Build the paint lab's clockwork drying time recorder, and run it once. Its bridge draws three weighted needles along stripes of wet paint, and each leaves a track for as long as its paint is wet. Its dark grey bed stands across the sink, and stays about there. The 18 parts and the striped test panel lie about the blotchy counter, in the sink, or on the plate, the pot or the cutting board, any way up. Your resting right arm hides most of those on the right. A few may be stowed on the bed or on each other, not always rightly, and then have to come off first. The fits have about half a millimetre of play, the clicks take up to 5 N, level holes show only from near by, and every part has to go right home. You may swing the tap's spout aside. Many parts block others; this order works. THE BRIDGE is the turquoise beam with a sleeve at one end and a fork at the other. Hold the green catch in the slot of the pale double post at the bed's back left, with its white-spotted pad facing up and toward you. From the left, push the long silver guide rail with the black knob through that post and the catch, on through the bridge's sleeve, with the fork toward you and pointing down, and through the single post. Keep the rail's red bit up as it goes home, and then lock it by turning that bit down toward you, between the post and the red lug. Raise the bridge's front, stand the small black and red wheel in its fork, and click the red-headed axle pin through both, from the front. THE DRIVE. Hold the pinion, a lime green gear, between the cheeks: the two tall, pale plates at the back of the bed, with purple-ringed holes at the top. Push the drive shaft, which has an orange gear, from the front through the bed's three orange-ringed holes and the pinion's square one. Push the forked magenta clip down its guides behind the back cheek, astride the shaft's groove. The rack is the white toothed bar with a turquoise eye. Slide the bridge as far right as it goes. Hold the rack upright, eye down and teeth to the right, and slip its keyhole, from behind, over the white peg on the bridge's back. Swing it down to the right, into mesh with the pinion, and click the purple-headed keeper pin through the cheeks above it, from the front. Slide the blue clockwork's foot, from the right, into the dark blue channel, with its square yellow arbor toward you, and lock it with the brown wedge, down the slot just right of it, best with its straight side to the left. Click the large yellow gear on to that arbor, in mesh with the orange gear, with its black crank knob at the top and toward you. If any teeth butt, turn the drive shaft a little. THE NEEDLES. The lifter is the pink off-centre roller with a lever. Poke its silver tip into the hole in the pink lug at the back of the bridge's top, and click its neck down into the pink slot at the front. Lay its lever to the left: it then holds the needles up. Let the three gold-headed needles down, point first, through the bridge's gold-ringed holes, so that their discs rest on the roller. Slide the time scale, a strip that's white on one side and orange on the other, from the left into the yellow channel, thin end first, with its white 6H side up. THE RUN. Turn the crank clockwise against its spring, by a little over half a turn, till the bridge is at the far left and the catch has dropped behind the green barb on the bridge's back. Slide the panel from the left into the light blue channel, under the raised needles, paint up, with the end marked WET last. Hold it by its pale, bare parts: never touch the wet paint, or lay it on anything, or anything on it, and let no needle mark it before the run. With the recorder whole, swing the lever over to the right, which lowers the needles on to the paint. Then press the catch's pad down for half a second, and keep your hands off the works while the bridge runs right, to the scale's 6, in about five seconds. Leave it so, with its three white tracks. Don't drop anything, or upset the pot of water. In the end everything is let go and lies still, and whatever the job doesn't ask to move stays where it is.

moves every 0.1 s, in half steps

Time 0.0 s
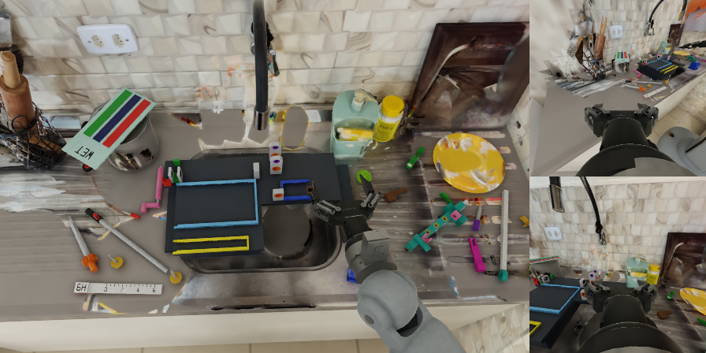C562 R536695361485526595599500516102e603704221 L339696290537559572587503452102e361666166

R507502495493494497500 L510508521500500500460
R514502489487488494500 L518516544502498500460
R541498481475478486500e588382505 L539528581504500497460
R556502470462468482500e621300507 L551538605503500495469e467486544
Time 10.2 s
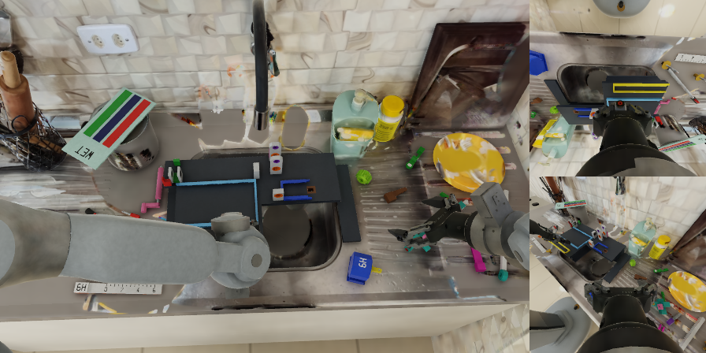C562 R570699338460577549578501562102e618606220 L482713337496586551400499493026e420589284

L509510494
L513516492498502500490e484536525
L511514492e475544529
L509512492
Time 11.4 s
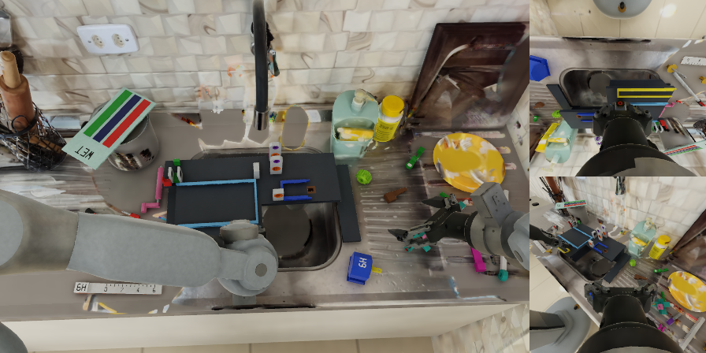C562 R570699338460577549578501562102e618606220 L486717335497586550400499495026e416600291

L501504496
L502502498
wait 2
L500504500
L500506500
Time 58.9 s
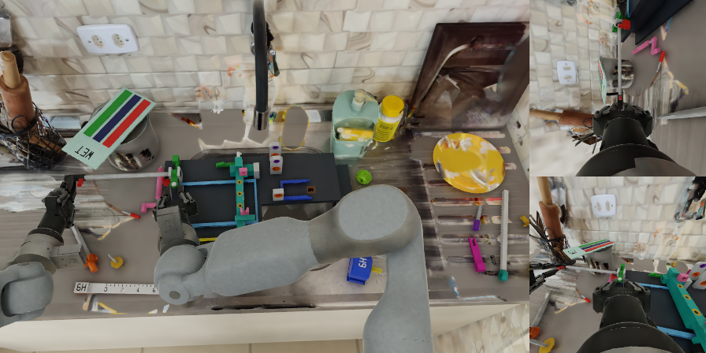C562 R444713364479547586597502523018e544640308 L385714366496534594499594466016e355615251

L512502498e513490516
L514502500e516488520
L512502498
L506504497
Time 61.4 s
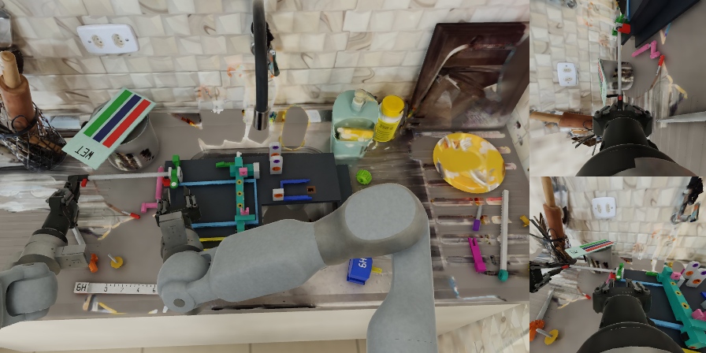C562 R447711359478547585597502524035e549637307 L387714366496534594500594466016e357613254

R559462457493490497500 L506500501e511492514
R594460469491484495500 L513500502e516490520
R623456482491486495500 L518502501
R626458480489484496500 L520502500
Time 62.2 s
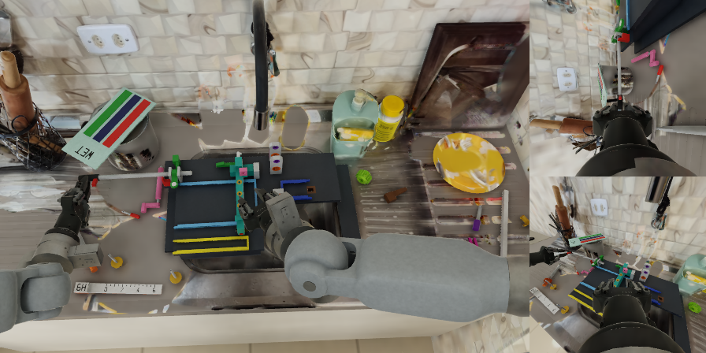C562 R491696349462561569588500548035e604623274 L394714366496535594499594465016e362611261

R636474490489484494500e607506349 L521500502
R636484490489484494500e584518355 L523498502
R617500496491488495500 L523498502e527486528
R592506502493490497500 L521498502e532482531
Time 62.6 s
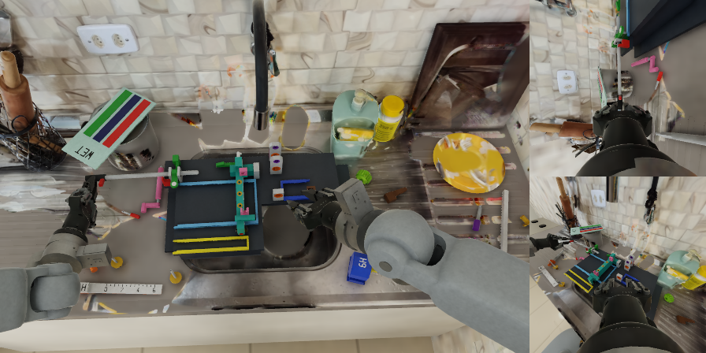C562 R515694346456568559580500560035e620626249 L398714366496535594499594465016e365610264

R549506500496496499500 L521498504
R519498507e500482490 L519500503
Re492470501 L523498502
L523498502e531486527
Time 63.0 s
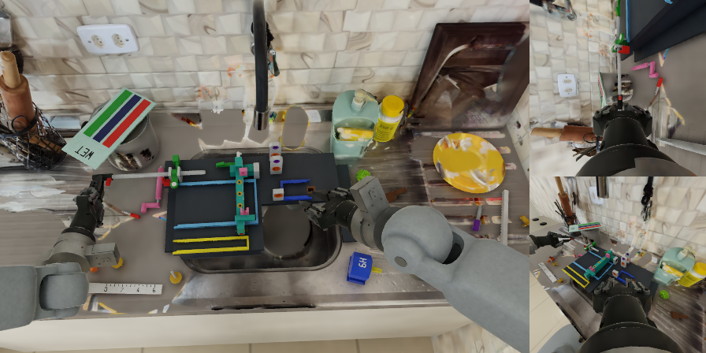C562 R519695346456569558580500560035e621625245 L402715367496535594499594465016e369609268

L521498502e538482532
L521498502
Re492474501 L516500501
Re490468502 L519500503
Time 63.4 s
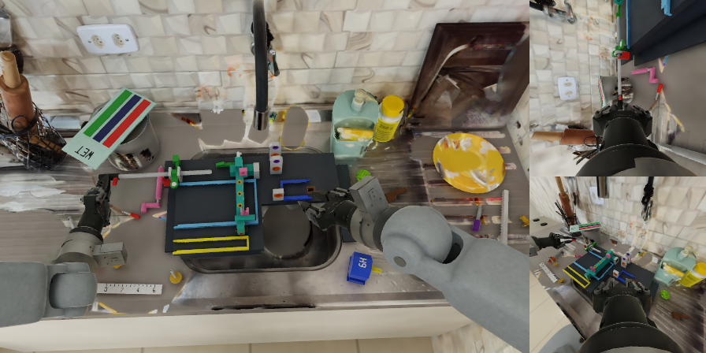C562 R519695346456569558580501560035e620623245 L405715367496535594499594465016e374607272

L513498502e523490516
L504498501e520490513
hold
hold
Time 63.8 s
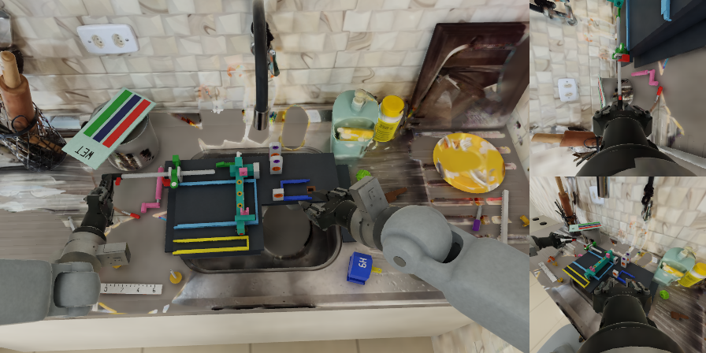C562 R519695346456569558580500560035e620622245 L407715367496535594499594465016e376606274

hold
L500498502494498499490
L504498501488498500490
L507496503486500500490
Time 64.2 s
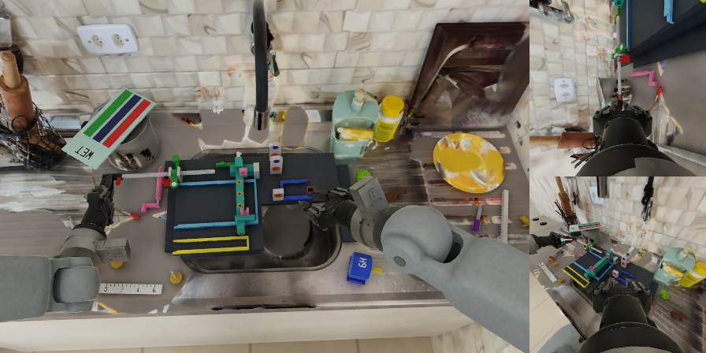C562 R519695346456569558580500560035e620621245 L407715367495540591500591460016e378602273

L507496503486500498490e536454496
L506496501484500499490e540452497
L509496503484500501490
L507496503484500501490
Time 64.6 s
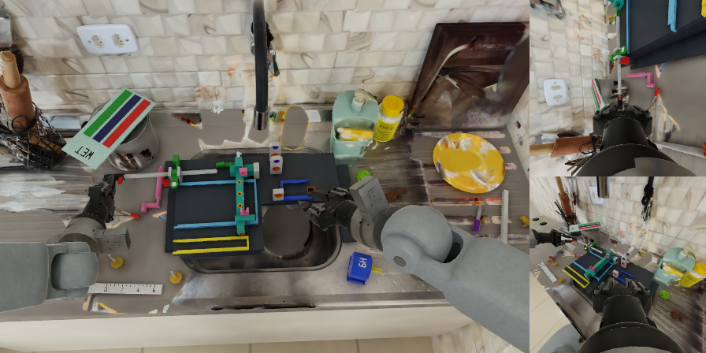C562 R519695346456569558580500560035e620621245 L408714367495551586500586449016e384594271

L509496503484500499490
L509496503486500498490
L509496505486500498490
L509496505484500499490e527474493
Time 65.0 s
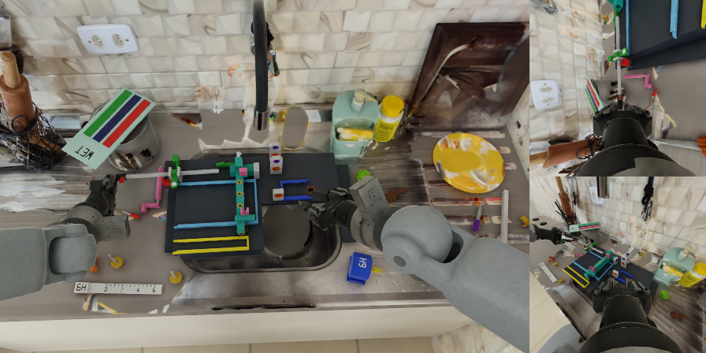C562 R519695346456569558580500560035e620621245 L410714366495561579501579438016e387589269

L509496505484500499490e528474495
L507496505486500500490
L505496505486500500490
L507496505484500499490
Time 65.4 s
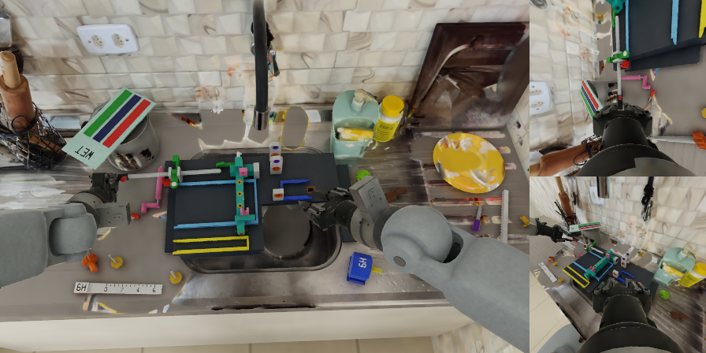C562 R519695346456569558580500560035e620621245 L411714366495571571501571429016e392584268

L507496505484500499490
L509496505484500499490
L509496505484500499490
L509496506486500498490
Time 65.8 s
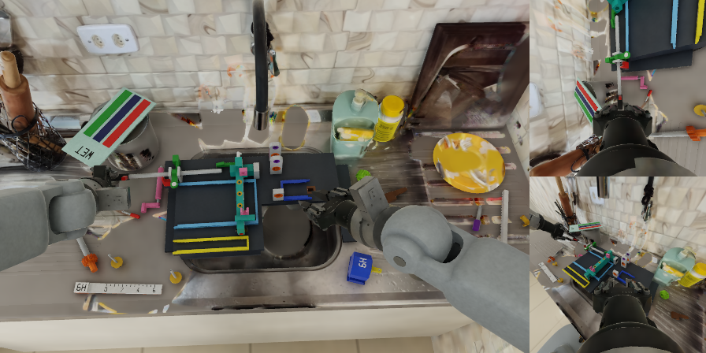C562 R519695346456569558580500560035e620621245 L411714366495579561501561421016e396582268

L511496506486500498490
L513496504484500499490
L513496506483502497490
L515498505485502497490
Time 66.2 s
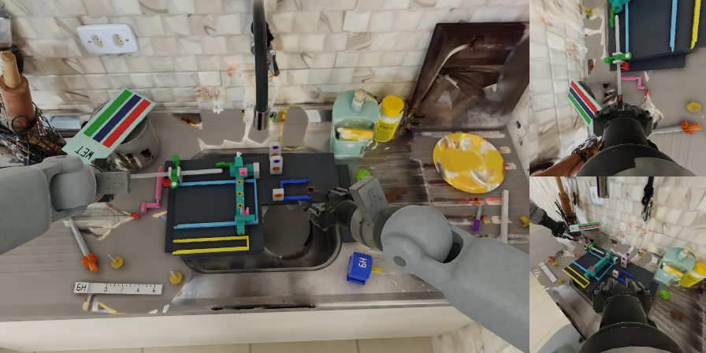C562 R519695346456569558580500560035e620621245 L411714366495586551502551414016e399581269

L515498505485502497490
L517498505485502497490
L519498505486500498490
L519498505493502497490
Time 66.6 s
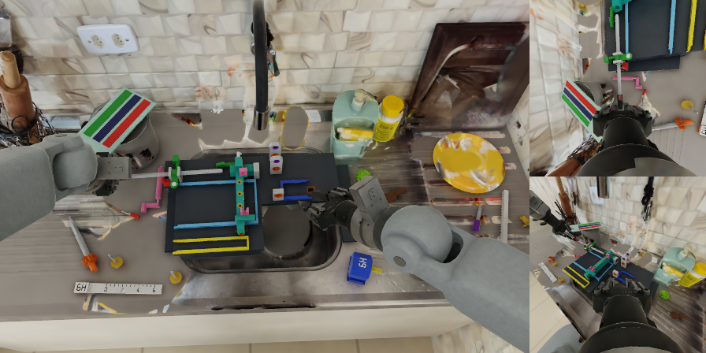C562 R519695346456569558580500560035e620621245 L412714366495591542502542409016e402582271

L517498505e490506502
L513498502e488506500
L504500501
L504500501
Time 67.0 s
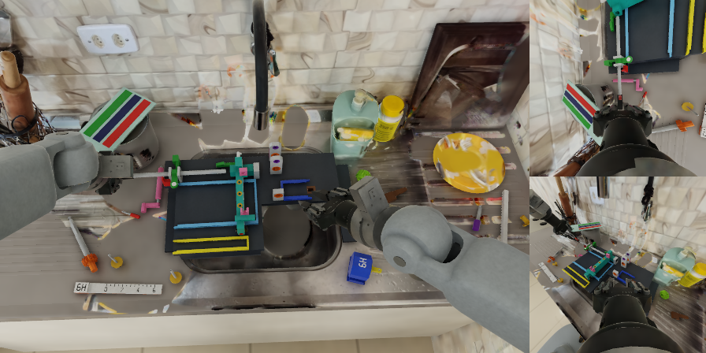C562 R519695346456569558580500560035e620621245 L414713367496591542502542409016e401582271

hold
hold
hold
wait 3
L502498502498498500490
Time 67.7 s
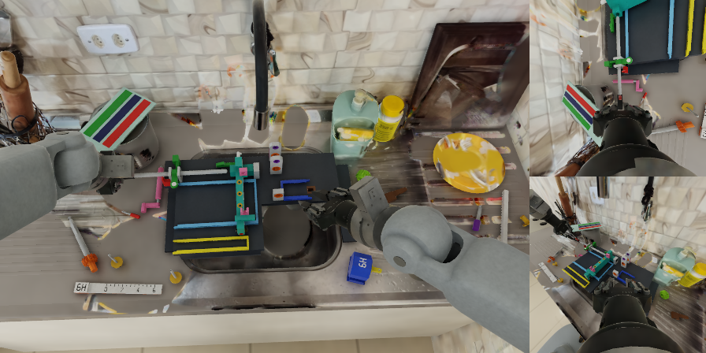C562 R519695346456569558580500560035e620621245 L414713367497591542502542409016e401582271

L504498501
L509498503
L513498504498500500490
L517498503
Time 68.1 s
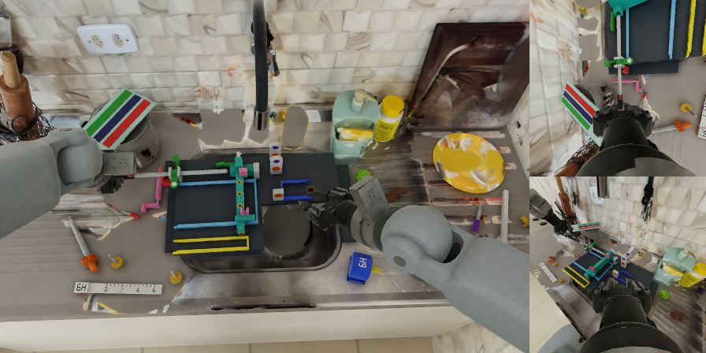C562 R519695346456569558580500560035e620621245 L415713367495591540503540409016e402583272

L519498503e490508504
L519498503498502498490e489508504
L523500502
L523498502
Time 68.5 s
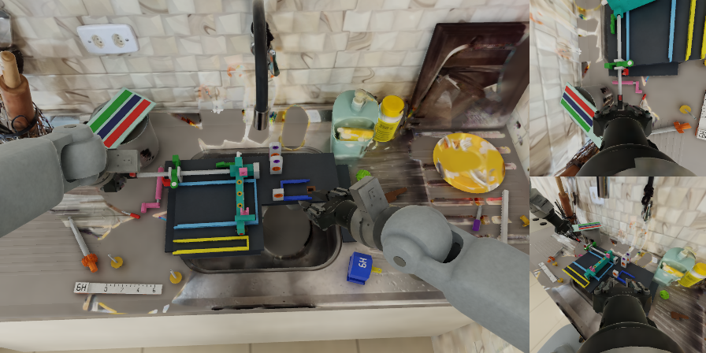C562 R519695346456569558580500560035e620621245 L416713367495592539503539408016e401584273

L523500502498502498490
L525500502
L527498503497502496490
L522500500e493510505
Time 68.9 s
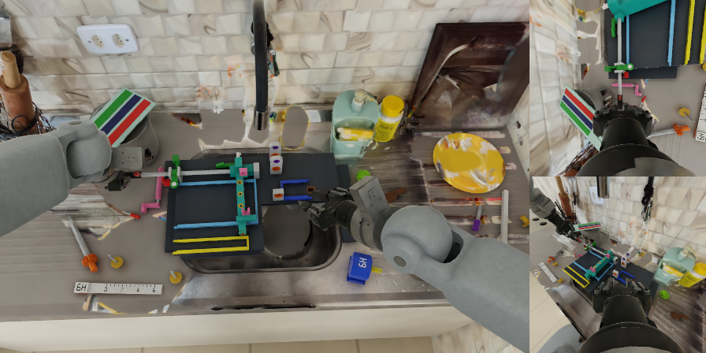C562 R519695346456569558580500560035e620621245 L418713367496593537503537407016e402584274

L518500501e490510504
L521500502498502498490
L518500501
L523500502496502499490
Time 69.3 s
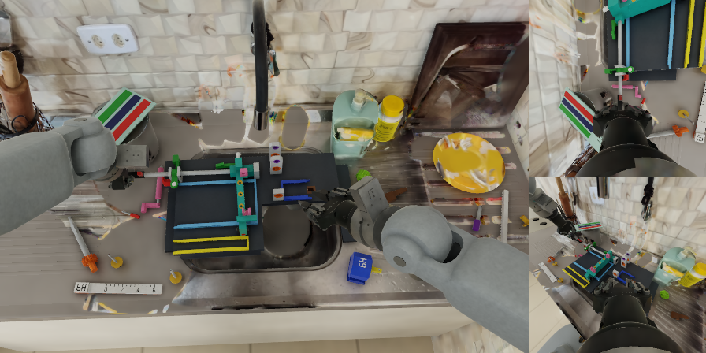C562 R519695346456569558580500560035e620621245 L421713367496593536503536407016e401585274

L520500500
L518500501e492508503
L522500500497502496490e493508505
L525500502
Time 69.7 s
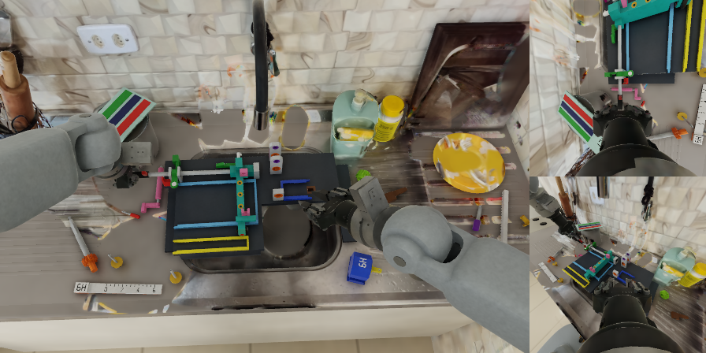C562 R519695346456569558580500560035e620621245 L423713368497594534503534406016e401587275

L516500501
L516500501
L518500501498502498490
L520500500496502499490
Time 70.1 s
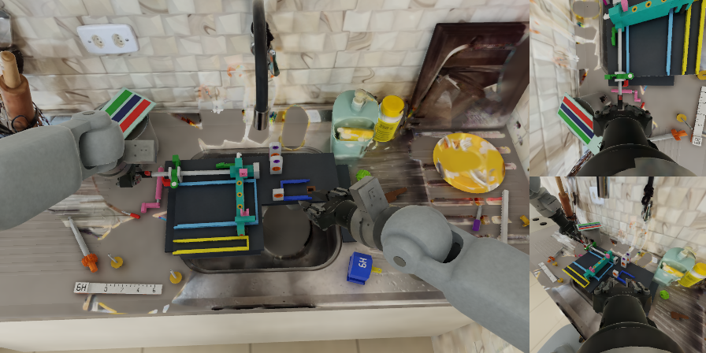C562 R519695346456569558580500560035e620621245 L424714368497595533503533406016e402587276

L518500501
L520500500
L522500500498502498490e497508507
L522500500e497510507
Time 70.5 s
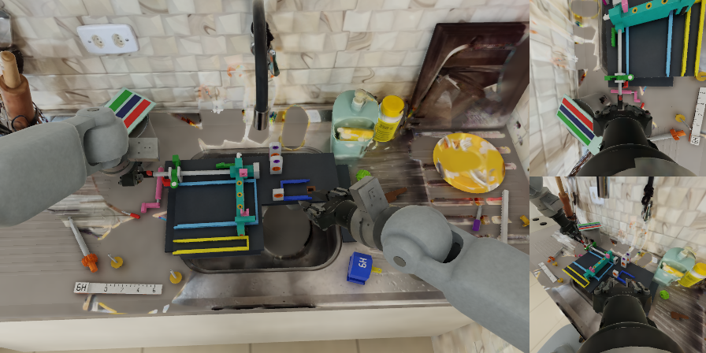C562 R519695346456569558580500560035e620621245 L426714368496595531503531405016e403588277

L525500502
L520500500497502496490
L522500500
L520500500
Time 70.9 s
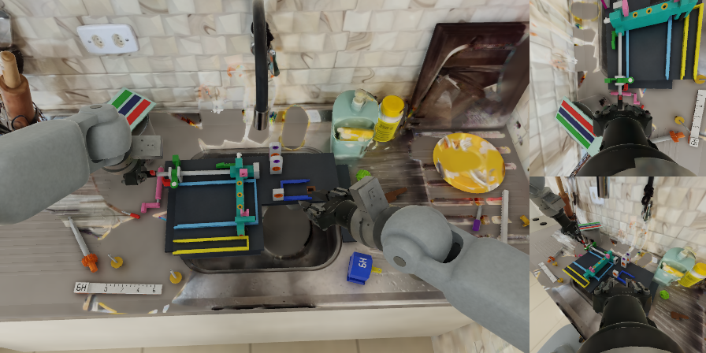C562 R519695346456569558580500560035e620621245 L427714368497595530503530405016e403588278

L518500501
L520500500
L522500500498502498490
L520500500
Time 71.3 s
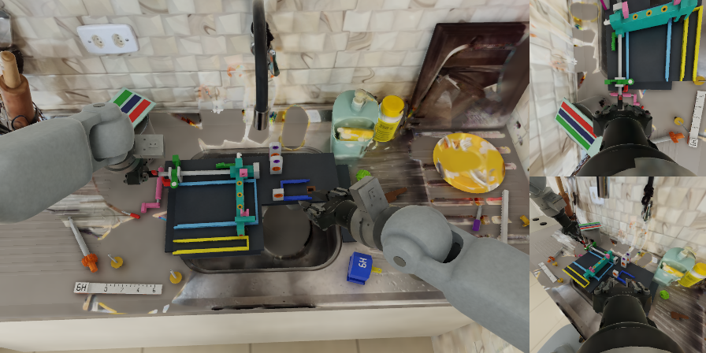C562 R519695346456569558580500560035e620621245 L429714368497596529503529404016e404589279

L520500500
L520500500
L520500500497502496490e497508505
L522500500e499508506
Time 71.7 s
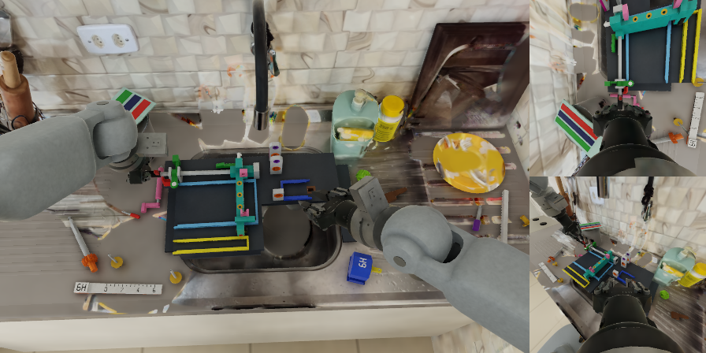C562 R519695346456569558580500560035e620621245 L430714368497596528503528404016e404589279

L520500500
L520500500
L524500500
L529500501497502496490
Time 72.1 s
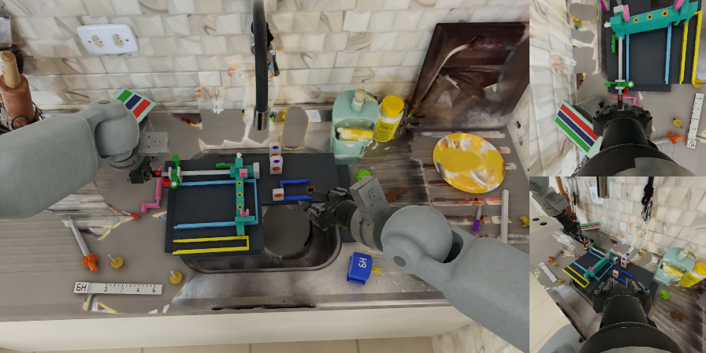C562 R519695346456569558580500560035e620621245 L430714368497596527504527404016e404590280

L533500500
L533500500
L500500500500500500490
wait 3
L500500498504502497490
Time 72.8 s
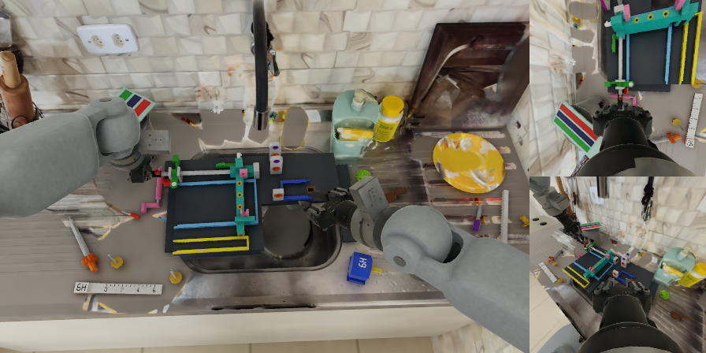C562 R519695346456569558580500560035e620621245 L430714368497596526504527404016e405590280

L495500497508504497490
L497500496506504497490
L497500496
L497500496
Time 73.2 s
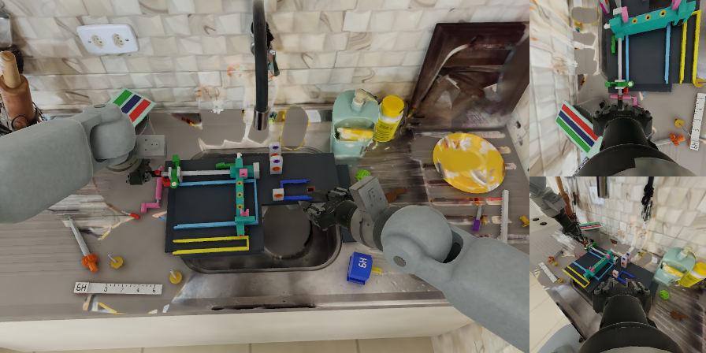C562 R519695346456569558580500560035e620621245 L430714368499596530503530405016e403589279

L495500497
L496500499
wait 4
L500500498
L502500498
L504500499
L506500499498498500490
L508500499
L510500500496500501490
L510500500
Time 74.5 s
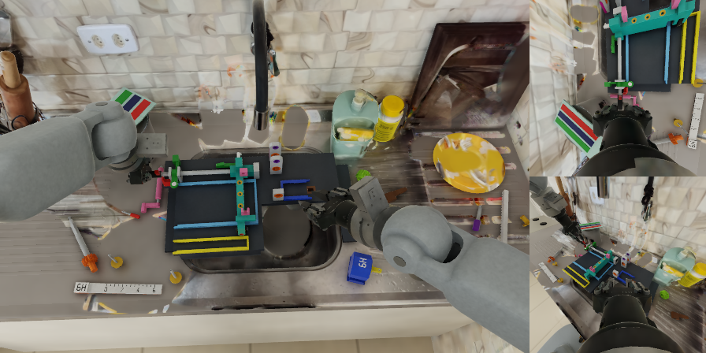C562 R519695346456569558580500560035e620621245 L430714368498596528503528404016e403589279

L512500500
L516500499
L518500501
L522500500497502496490
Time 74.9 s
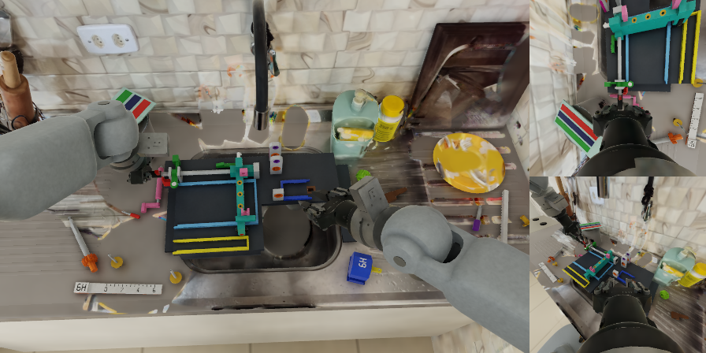C562 R519695346456569558580500560035e620621245 L430714368497596527503527404016e404589279

L524500500
L529500501
L533500500497502496490
L537500502
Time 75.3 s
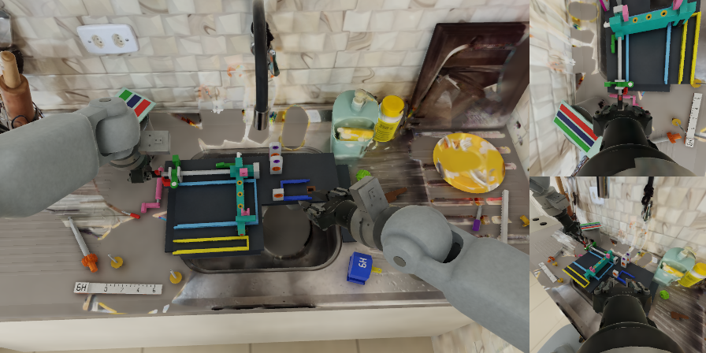C562 R519695346456569558580500560035e620621245 L430714368496597526504526403016e405590280

L500500500500500500490
hold
L504500499
L504500499
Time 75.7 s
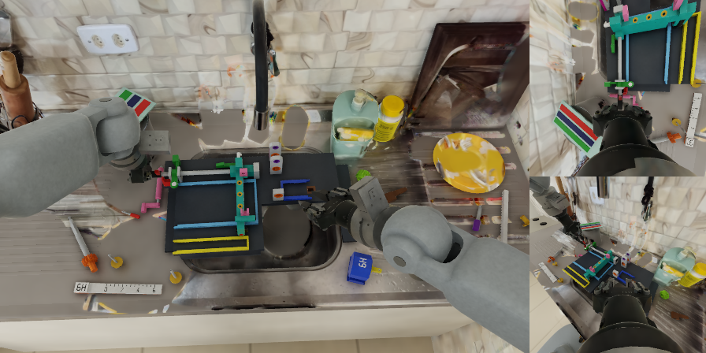C562 R519695346456569558580500560035e620621245 L430714368496597526504526404016e405590280

L500500500504500497490
L496502499507502495490
L496502499506502497490
hold
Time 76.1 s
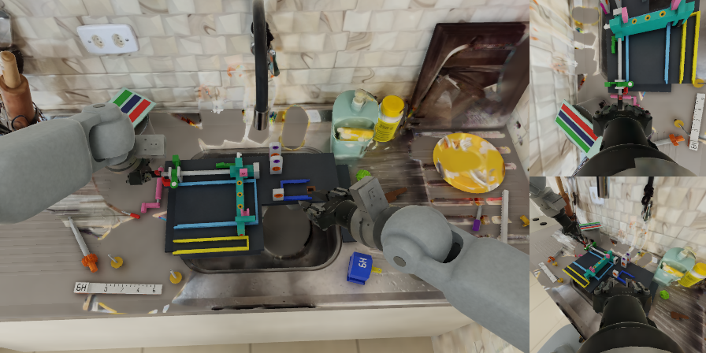C562 R519695346456569558580500560035e620621245 L430714368499596529503529404016e402589278

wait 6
L500500500
L502500500
L504500499498500500490
L506500499
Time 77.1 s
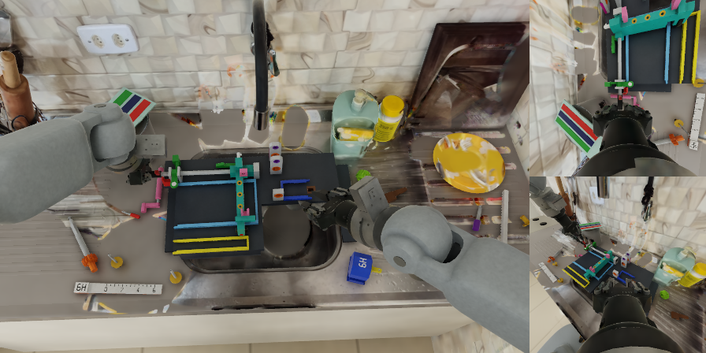C562 R519695346456569558580500560035e620621245 L430714368499596529503529404016e403589279

L508500501
L510500500498500500490
L512500500
L514500502498502498490
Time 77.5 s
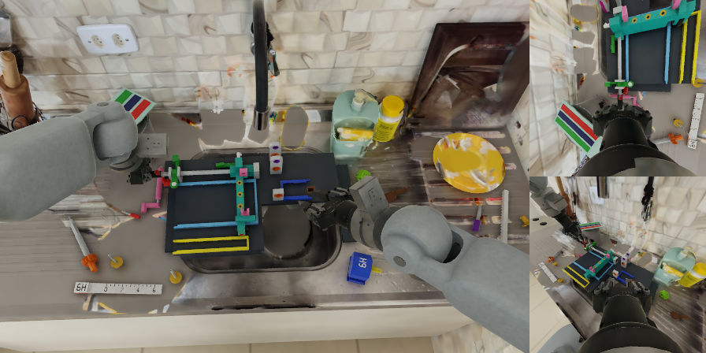C562 R519695346456569558580500560035e620621245 L430714368497596528503528404016e404589279

L516500501
L518500501498502498490
L520500500
L525500502
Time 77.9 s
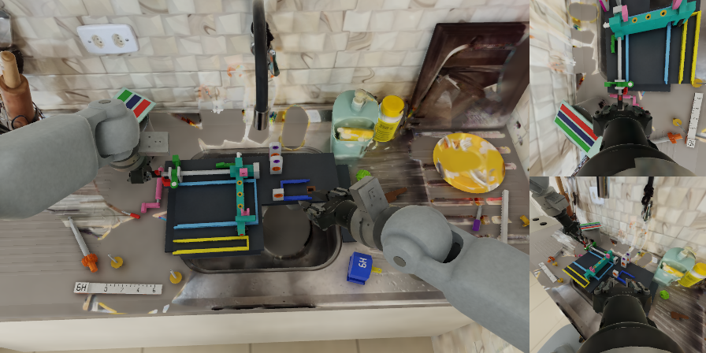C562 R519695346456569558580500560035e620621245 L430714368497596527503527404016e405589280

L529502501497502496490
L533502502497502494490
L500500500500500500490
hold
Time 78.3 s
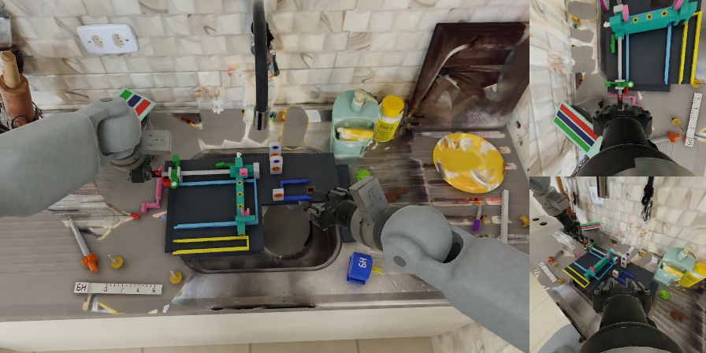C562 R519695346456569558580500560035e620621245 L430714368496596526504526404016e405590280

hold
L504500499
L504500501
L500500500503502495490
L496500501507502493490
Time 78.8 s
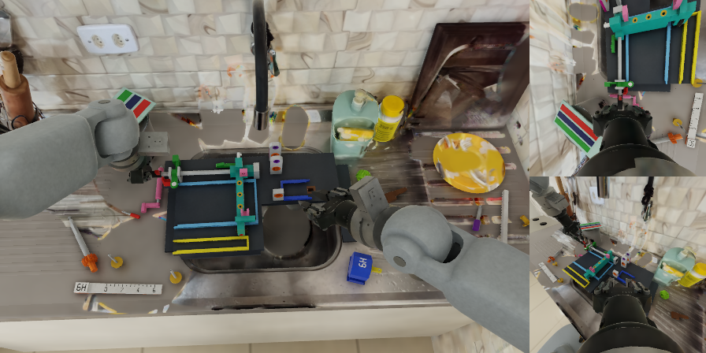C562 R519695346456569558580500560035e620621245 L430714368498596528503528404016e404589279

L496500499505502495490
hold
hold
hold
hold
hold
hold
hold
L498502500
L498504500
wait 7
L500502498499500496490
